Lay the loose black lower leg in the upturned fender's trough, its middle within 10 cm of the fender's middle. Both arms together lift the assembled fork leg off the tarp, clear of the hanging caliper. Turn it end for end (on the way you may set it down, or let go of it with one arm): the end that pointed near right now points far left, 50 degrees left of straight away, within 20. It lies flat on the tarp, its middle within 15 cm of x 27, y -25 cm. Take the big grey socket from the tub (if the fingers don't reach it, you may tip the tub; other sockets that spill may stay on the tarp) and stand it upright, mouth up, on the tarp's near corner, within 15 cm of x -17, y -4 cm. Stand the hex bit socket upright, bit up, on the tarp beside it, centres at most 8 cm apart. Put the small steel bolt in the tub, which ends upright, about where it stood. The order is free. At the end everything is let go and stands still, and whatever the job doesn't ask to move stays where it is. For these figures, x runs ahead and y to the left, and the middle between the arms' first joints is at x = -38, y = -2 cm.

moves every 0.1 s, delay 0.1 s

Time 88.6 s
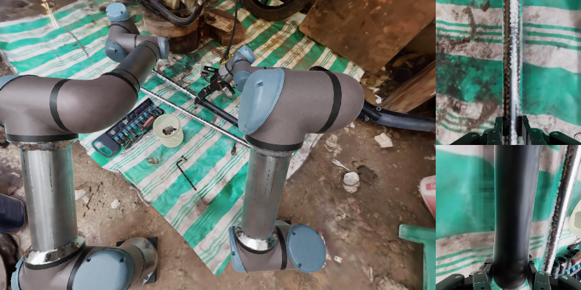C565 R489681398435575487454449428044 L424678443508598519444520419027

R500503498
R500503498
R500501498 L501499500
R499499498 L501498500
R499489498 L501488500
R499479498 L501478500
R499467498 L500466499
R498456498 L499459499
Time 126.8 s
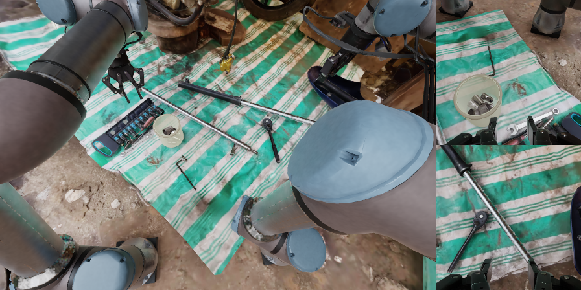C565 R606613372500600500585500553048 L435639357524582448409500458040

L538544454484503493500
L523527470490502496500
L512515484495501498500
L506508492497500499500
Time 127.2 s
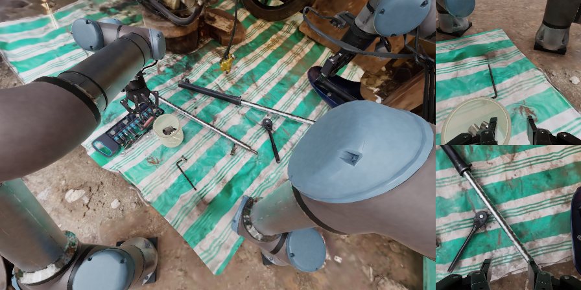C565 R606613372500600500585500553048 L445651345527572436408500461040

L503505496
L502503498
L501502499
hold
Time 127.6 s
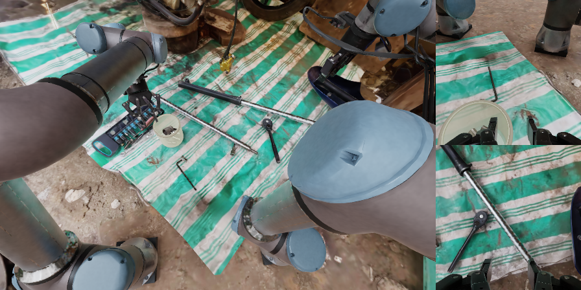C565 R606613372500600500585500553048 L446652343528571435408500461040

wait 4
L502513498
L507538491
L509551487
L509545488
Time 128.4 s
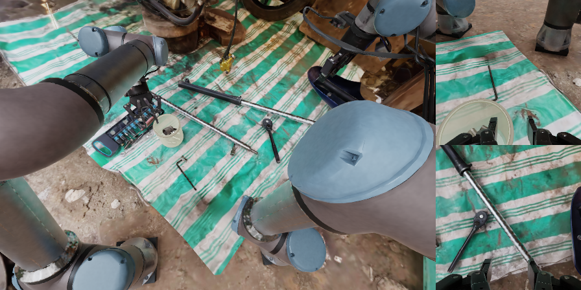C565 R606613372500600500585500553048 L447656343528571435408500461040

L506532491
L504518494
L502509497
L501504498
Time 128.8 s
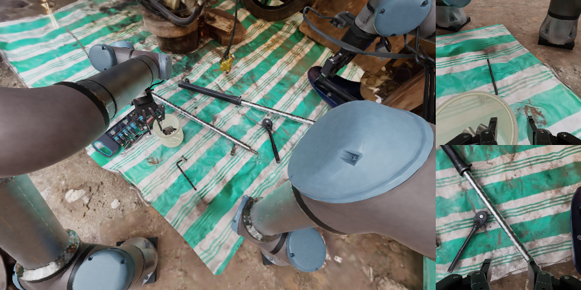C565 R606613372500600500585500553048 L448665340528571435408500461040

hold
L500498501
L500497501
L499496501
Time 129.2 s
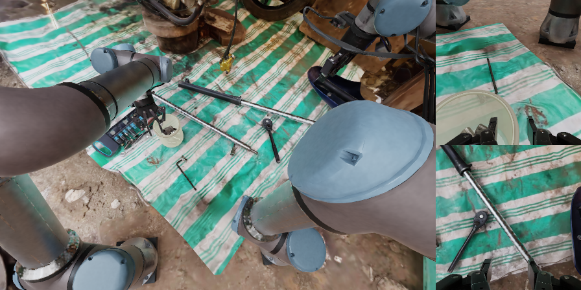C565 R606613372500600500585500553048 L449666340528571435408500461040

L499497502
L499497502
L499498501
hold
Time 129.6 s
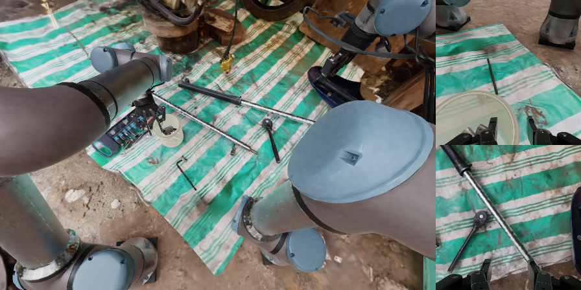C565 R606613372500600500585500553048 L449666340528570435408500461040

hold
hold
hold
L500501500500500500460
L501501500500500500460
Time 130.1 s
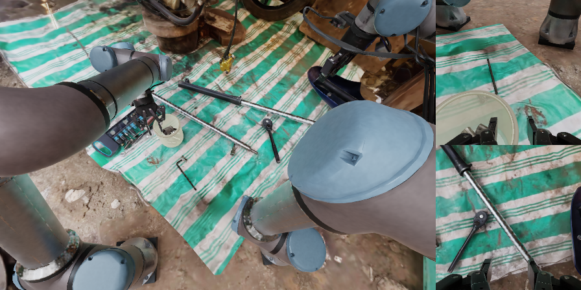C565 R606613372500600500585500553048 L448666340528570435408500461040

L501501500500500500460
L501500499
L501500499500500500472
L501500499500500500488
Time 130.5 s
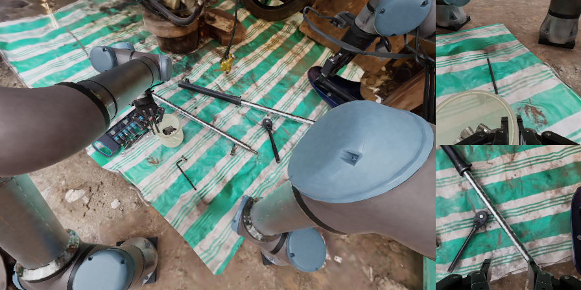C565 R606613372500600500585500553048 L448666340528571435408500461011

L501500500500500500491
L500500500500500500491
L500500500500500500492
hold
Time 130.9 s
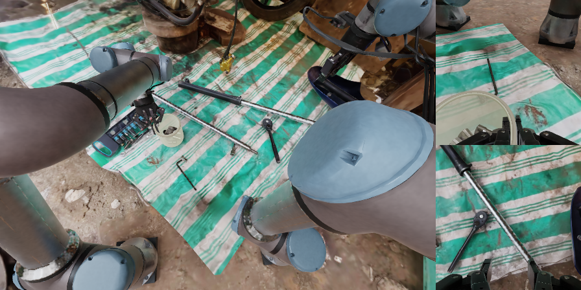C565 R606613372500600500585500553048 L449666340528571435408500461009

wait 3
L500497500
L500494500
L500488500
L501482500
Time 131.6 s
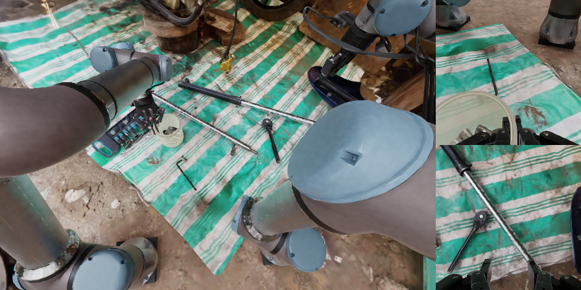C565 R606613372500600500585500553048 L449665340528571435408500461009

L508475496501500507492
L516471490502500514492
L523469485503500521492
L528469481504500526492
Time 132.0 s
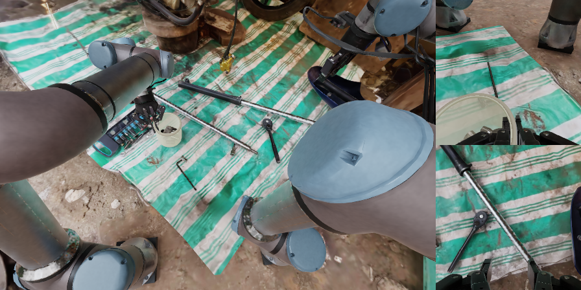C565 R606613372500600500585500553048 L450660339524572435408495461009

L530470479505500528492
L531471478505500529492
L531472479505500530492
L530473479505500530492
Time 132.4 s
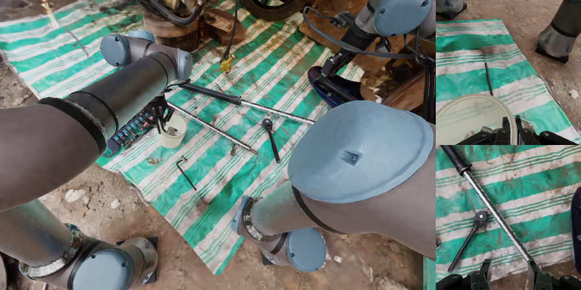C565 R606613372500600500585500553048 L457653334507578438411476460009

L529474480505500530492
L528474481505500530492
L528475482505501530492
L527475483505501530492
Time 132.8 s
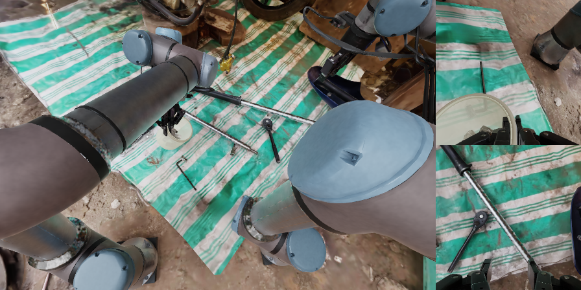C565 R606613372500600500585500553048 L464647328487579441420456459009

L524477486505501527492
L521480488504500523492
L515485492503500516492
L510490495502500510492
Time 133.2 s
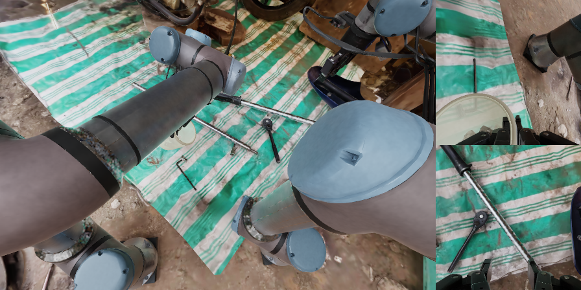C565 R606613372500600500585500553048 L470642325469576444431441458009

L505495498501500506492
L503498499501500503492
hold
hold
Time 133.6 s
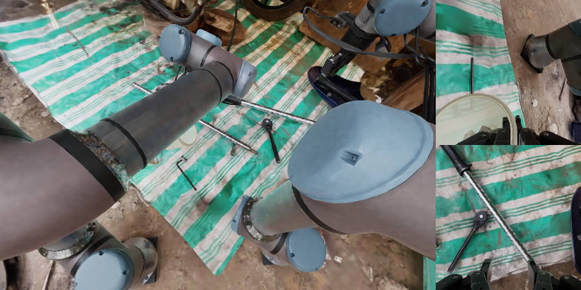C565 R606613372500600500585500553048 L472640323464575445436437457009

hold
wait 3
L502503500499500502492
L509511497499499508492
L519522493498498518492
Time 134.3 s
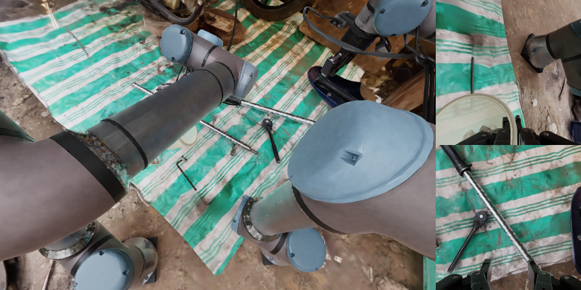C565 R606613372500600500585500553048 L473640324463575445436437456009

L530534488499497529492
L540544482500497539492
L545551478503499546492
L547553474506501549492
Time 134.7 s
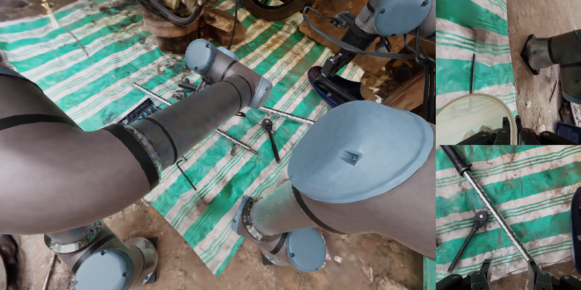C565 R606613372500600500585500553048 L479647321450565443452424456009

L545551473509503549492
L539544475510505543492
L529533479509505534492
L519522486507504522492
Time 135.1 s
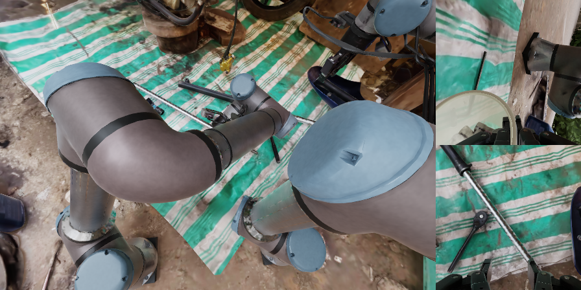C565 R606613372500600500585500553048 L490659315427544448483414451009

L511512491504503513492
L505506495502502507492
L502503497501501504492
hold
